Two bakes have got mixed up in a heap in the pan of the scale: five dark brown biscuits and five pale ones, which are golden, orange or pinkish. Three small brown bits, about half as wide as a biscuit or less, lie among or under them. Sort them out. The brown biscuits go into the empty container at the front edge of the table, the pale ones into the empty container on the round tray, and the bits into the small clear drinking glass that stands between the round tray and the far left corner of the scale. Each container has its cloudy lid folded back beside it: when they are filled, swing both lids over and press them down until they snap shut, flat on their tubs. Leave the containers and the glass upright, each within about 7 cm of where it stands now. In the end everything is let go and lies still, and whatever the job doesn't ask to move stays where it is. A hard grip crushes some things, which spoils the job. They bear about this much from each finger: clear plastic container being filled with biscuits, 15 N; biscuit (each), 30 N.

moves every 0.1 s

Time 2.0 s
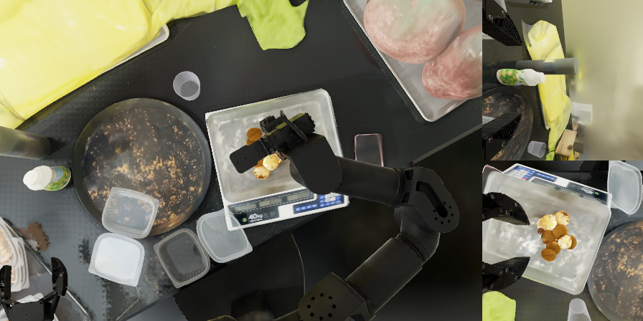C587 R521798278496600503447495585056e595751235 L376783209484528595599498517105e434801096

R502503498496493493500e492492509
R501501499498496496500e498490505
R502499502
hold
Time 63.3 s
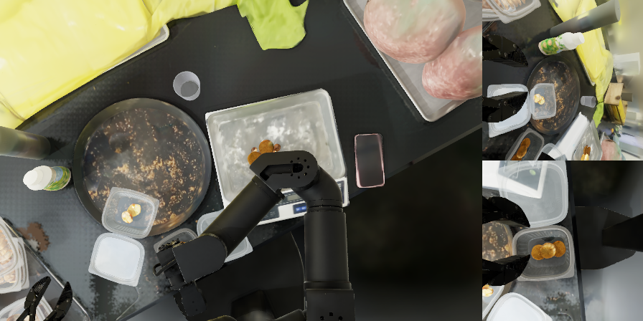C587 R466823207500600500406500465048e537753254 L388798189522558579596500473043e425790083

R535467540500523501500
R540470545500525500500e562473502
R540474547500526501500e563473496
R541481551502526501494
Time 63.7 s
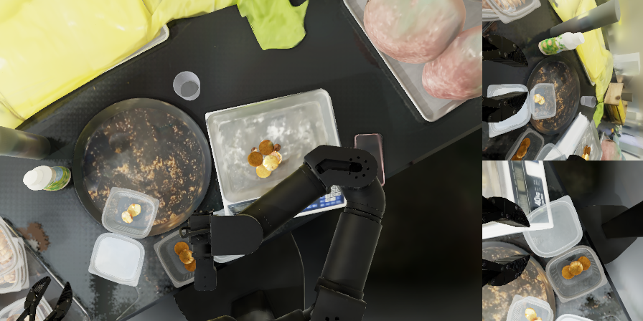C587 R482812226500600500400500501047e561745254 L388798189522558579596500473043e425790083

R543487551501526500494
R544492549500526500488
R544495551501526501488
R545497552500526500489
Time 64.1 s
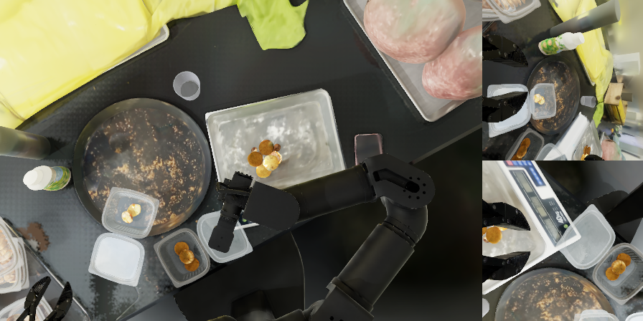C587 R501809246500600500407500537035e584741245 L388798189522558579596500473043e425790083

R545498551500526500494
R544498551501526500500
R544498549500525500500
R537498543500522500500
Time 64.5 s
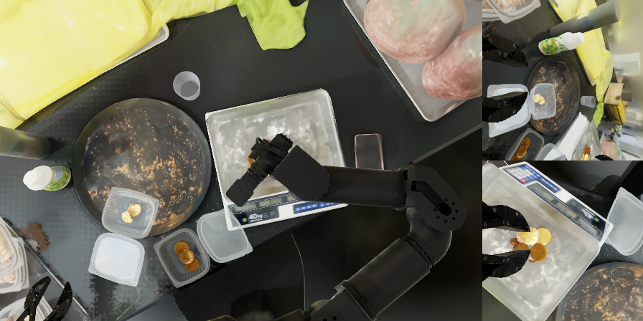C587 R518809267500600500426500568031e596739236 L388798189522558579596500473043e425790083

R532498537500519500500
R522498526500513500500
R516498520501509500500
R507499509500504501500
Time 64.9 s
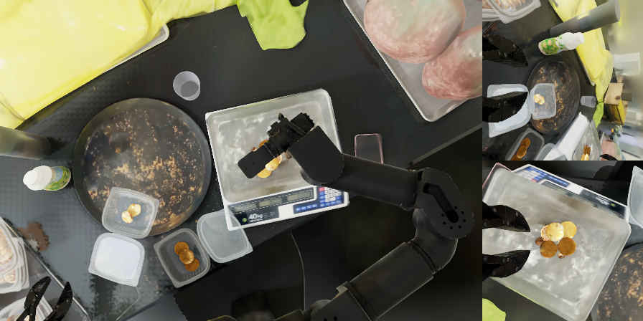C587 R527808276500600500439500579031e599738233 L388798189522558579596500473043e425790083

R502499503
hold
hold
hold
R499508500
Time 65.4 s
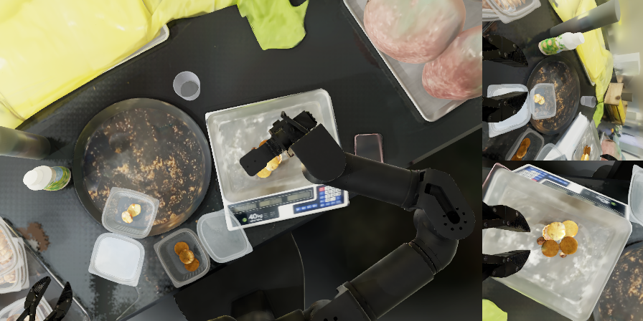C587 R527808277500600500439499580031e599738233 L388798189522558579596500473043e425790083

R499516500499500499500
R501526498
R501530498
R502527497
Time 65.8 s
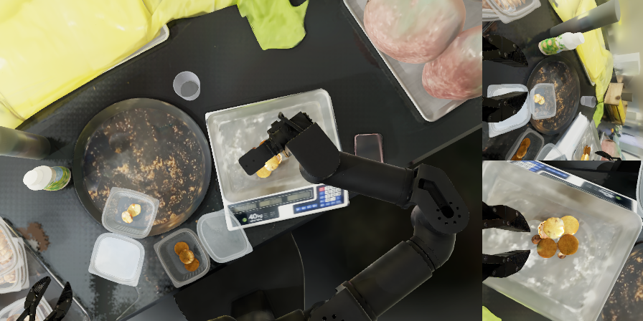C587 R527817277500600500440500580031e598740234 L388798189522558579596500473043e425790083

R501522497
R501516498
R501513498
R500510499
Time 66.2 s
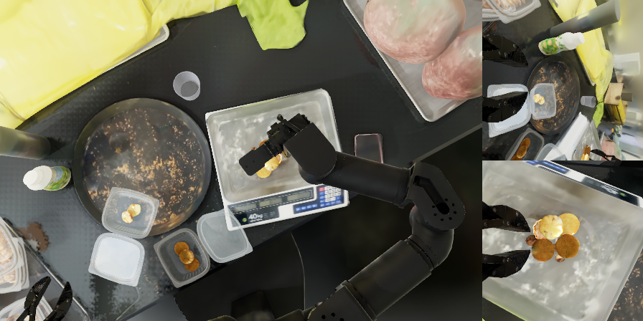C587 R527823277500600499440501580031e597741235 L388798189522558579596500473043e425790083

R500507499
R501504499
R501503499
R501503499499500499494
R501503499499500499494
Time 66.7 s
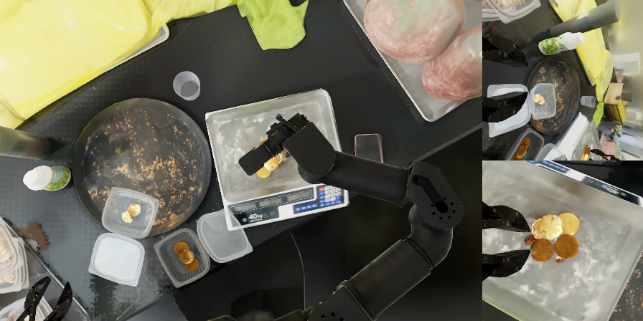C587 R527824277501600499439501580029e597742235 L388798189522558579596500473043e425790083

R500503499499500500488
R500503499500500500488
R501503499500500500488
R501503498499500500489
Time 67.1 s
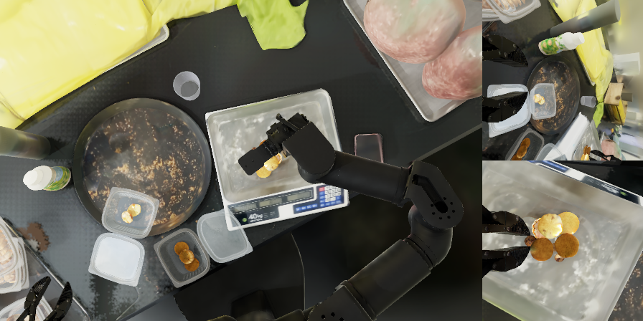C587 R527824277500600499439501580018e597742235 L388798189522558579596500473043e425790083

R501503498499500500490
R501503498499500499491
R501503498500500499494
R501503498500500500504
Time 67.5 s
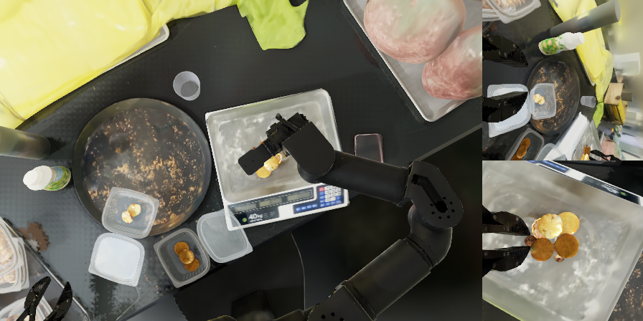C587 R527824277501600499439501580017e597742235 L388798189522558579596500473043e425790083

R501503498
R501503498
R501503498
R501503498
R501503498
R501503498
R501503498
R501503498
R501503498
R501503498
R501503498
R501503498
R501503498
R501494498
R501486498
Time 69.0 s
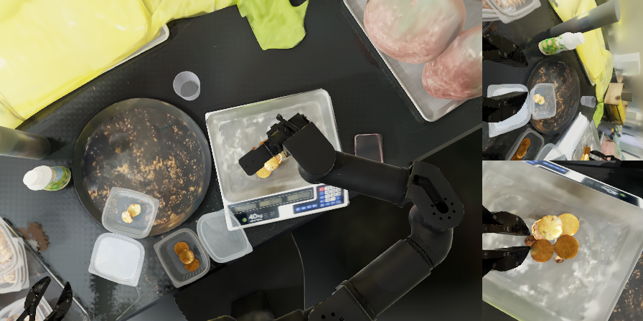C587 R527823277501600498439502579017e597741235 L388798189522558579596500473043e425790083

R499470501
R497460503
R485462512
R474468519502500501500
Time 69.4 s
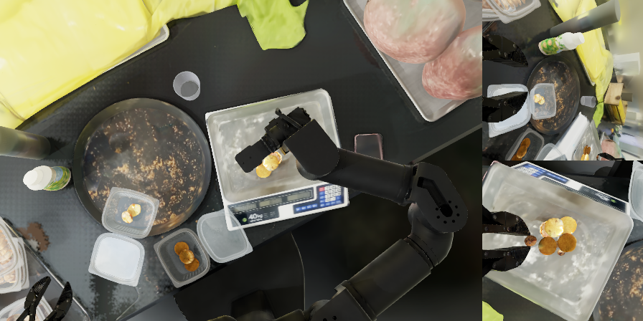C587 R524810279501600498439502579017e596739236 L388798189522558579596500473043e425790083

R473477519
R478485515
R489493508
R496496503
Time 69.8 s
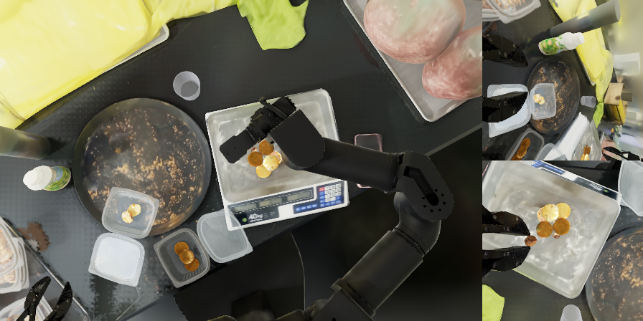C587 R517805284500600499439501579017e589738242 L388798189522558579596500473043e425790083

R500498501
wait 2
R492500506502501501500
R485501511
R472503517502500501500
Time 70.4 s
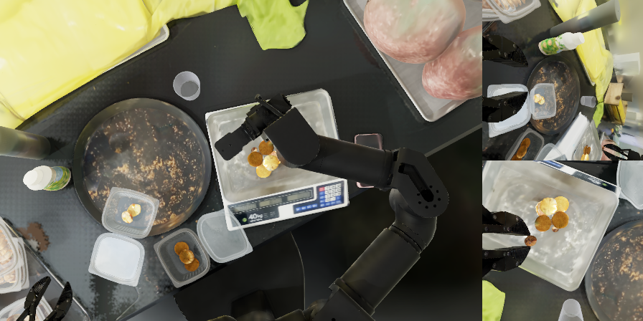C587 R512805287499600501440499580017e585739245 L388798189522558579596500473043e425790083

R464504523503501502500
R454506529503501502500
R448508534504501502500
R444509536504501502500
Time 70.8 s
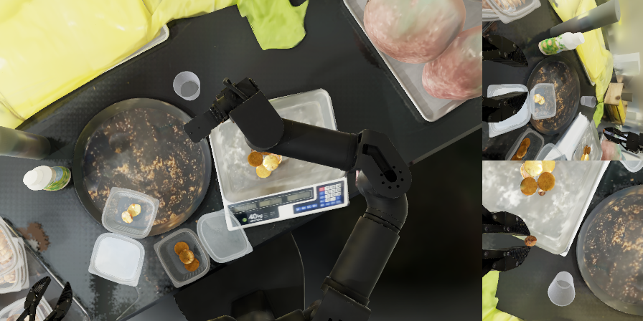C587 R493807300496600507441492580017e568741253 L388798189522558579596500473043e425790083

R445509535503501502500
R448509534504501502500
R451509533504501502500
R458520527503501502500
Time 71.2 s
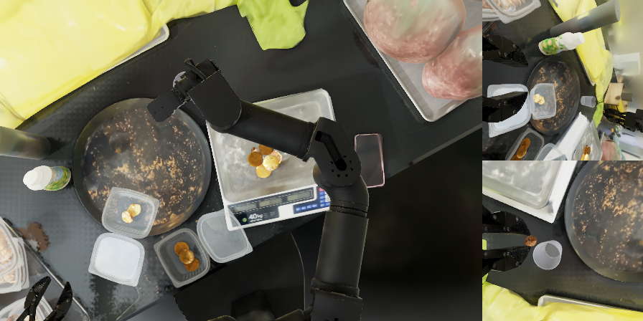C587 R471810313493599513442485580017e546743257 L388798189522558579596500473043e425790083

R465530523503502502500
R477537516
R486538511501500501500e475523494
R494535507e484522494
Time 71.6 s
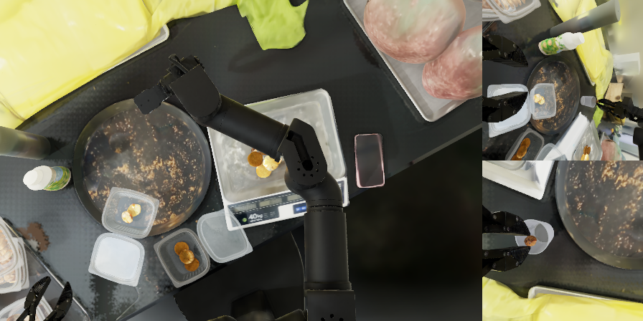C587 R462823320491598516443481580017e533750255 L388798189522558579596500473043e425790083

R497533502
R497524502
R499519502
R499511501500500499514
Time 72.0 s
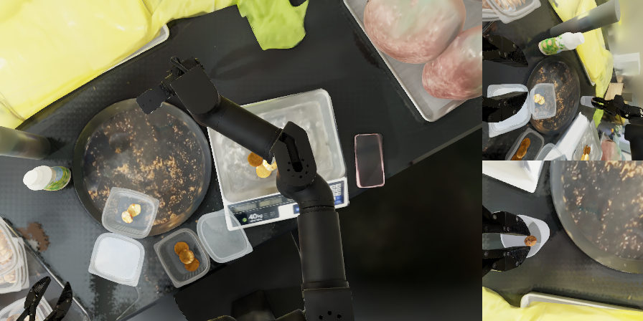C587 R461832321491598516444482581018e529754254 L388798189522558579596500473043e425790083

R500505499500500499507
R499501499500500500505
hold
hold
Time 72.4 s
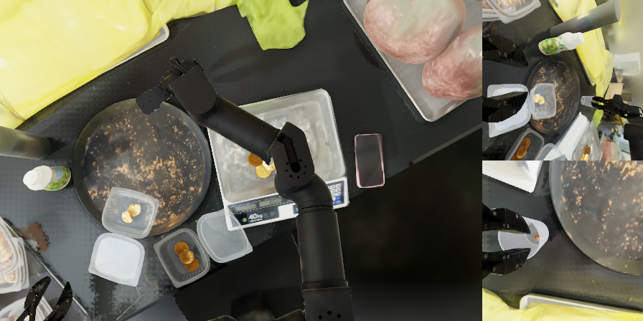C587 R461833321491598516444482581025e528755253 L388798189522558579596500473043e425790083

hold
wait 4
R502490498
R503479497
R505462494500497500500
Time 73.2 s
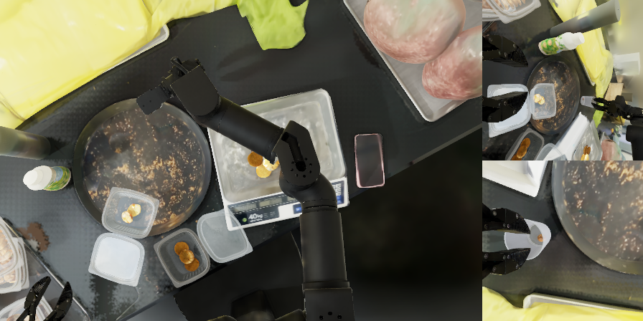C587 R462828320492599515443483581025e532753254 L388798189522558579596500473043e425790083

R507452490500495500500
R519452485499489499500
R527458479498482497500
R540474472499480497528
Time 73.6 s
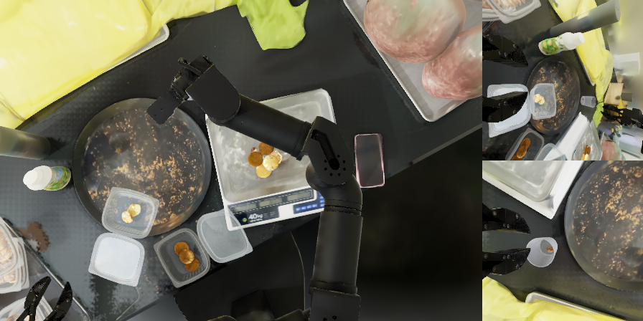C587 R472812312492599511429486569028e548746256 L388798189522558579596500473043e425790083

R547488466499480497528e560499493
R555496459497479496521e562502487
R556497456497478496508
R558496457497477496500
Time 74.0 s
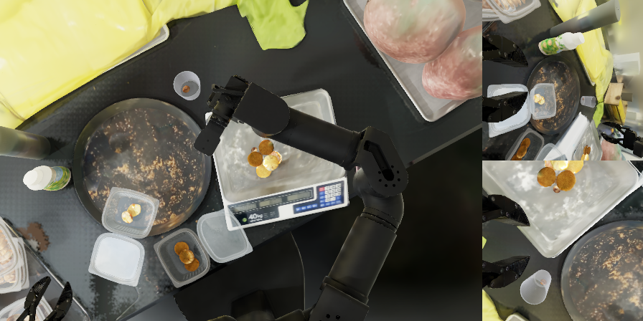C587 R494809296495600505411493544052e572744251 L388798189522558579596500473043e425790083

R558497457497477496500
R551497463498481496500
R544497467498483497500
R531498476498487498500
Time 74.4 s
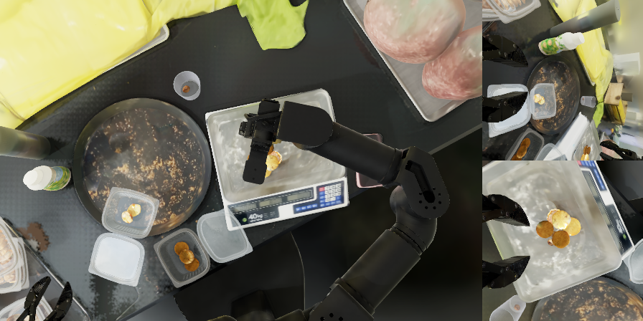C587 R514808281498600501402498519052e589741242 L388798189522558579596500473043e425790083

R523499485499492498500
R511500492500496499500
R504500497
hold
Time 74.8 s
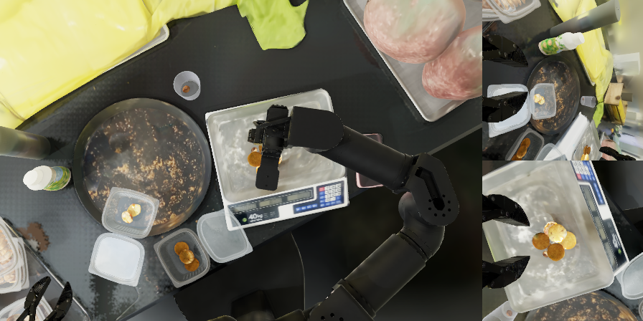C587 R518808278499600500401499514052e593741239 L388798189522558579596500473043e425790083

hold
hold
R500509500
R499517500499500499500
R499525498
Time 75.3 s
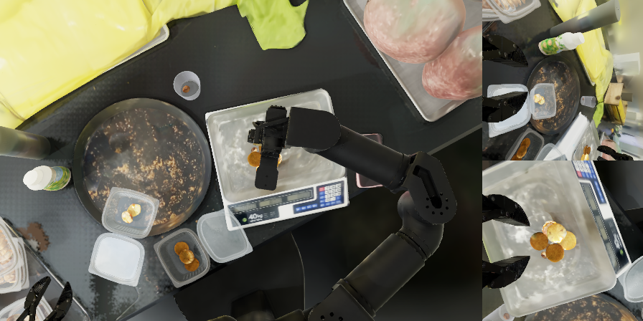C587 R518812278500600500401500514052e592742239 L388798189522558579596500473043e425790083

R499529499498500499500
R500526498
R500521499
R500515499
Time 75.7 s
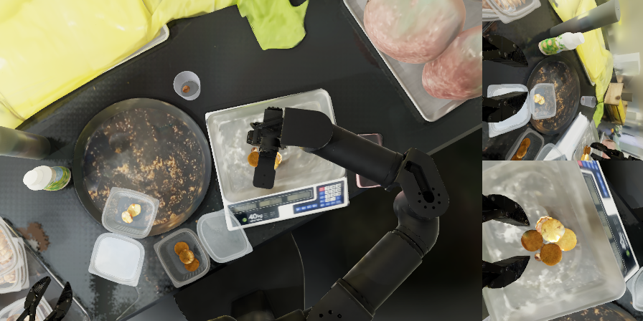C587 R518822278501600499401501514052e590744240 L388798189522558579596500473043e425790083

R500512499
R500508499
R500506500
R500503500
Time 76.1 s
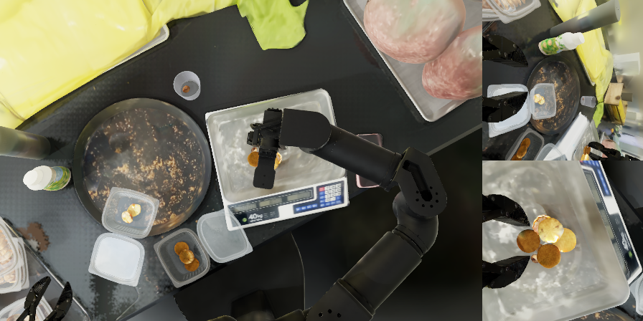C587 R518825278501600499401501514052e590745240 L388798189522558579596500473043e425790083

hold
R500502500500499500494
R500502500500499500494
R500502500500500500488
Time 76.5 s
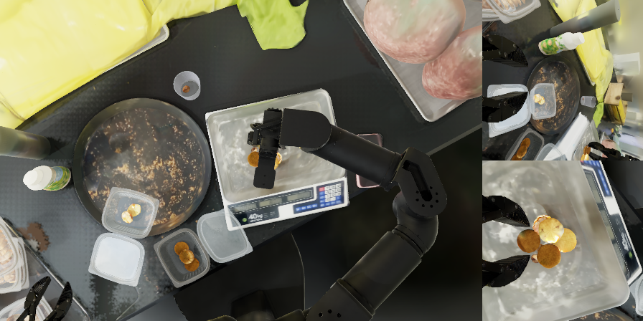C587 R518824278501600499401501513049e590745240 L388798189522558579596500473043e425790083

R500502500500500500488
R500502499500500500488
R499502499500500500488
R499502499500500500488
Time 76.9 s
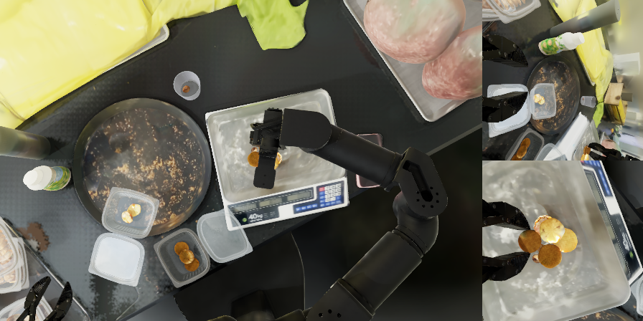C587 R518824279501600499401501514038e590745240 L388798189522558579596500473043e425790083

R499502498499500500491
R500502498499500500494
R500502498499500500494
R500502498500499500504
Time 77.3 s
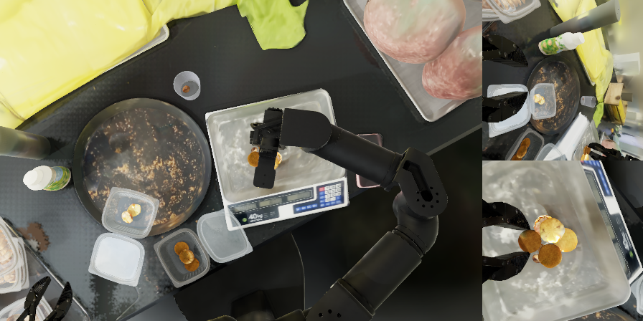C587 R518824279501600499401501514037e590745240 L388798189522558579596500473043e425790083

R499502498
R499502498
R500502498
R500502498
R500502498
R500502498
R500502498
R500502498
R500502498
R500502498
R500502498
R500502498
R500495498
R500488498
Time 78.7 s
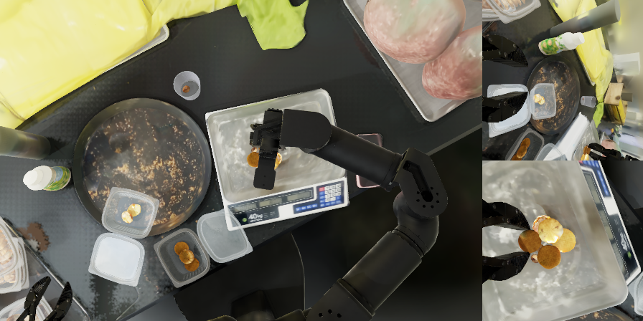C587 R518823278501600498401501513037e591745240 L388798189522558579596500473043e425790083

R500476501
R499468503
R495463499502500501500
R493461494
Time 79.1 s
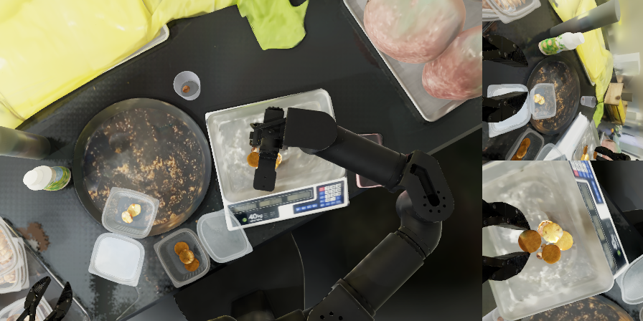C587 R517812276501600498401501514037e591742240 L388798189522558579596500473043e425790083

R492469493
R492479494503500501500
R496489496
R499495499
